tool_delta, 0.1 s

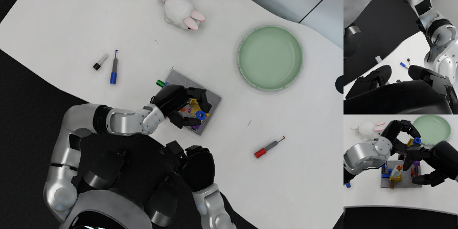R -13 1083 -18, -69 64 35, -23 -65 73, 27, tips -10 56 134, -11 92 132, -47 33 64. L 72 1119 80, 77 46 -45, 53 -7 85, 20, tips 4 67 124, 7 95 130, 44 39 55. Camera 1392, 0 100 7, 100 0 0

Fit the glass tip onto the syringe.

R500500500500500500507t500500500i500499500m500500500 L508500501500501500480t500500500i500500500m500500500
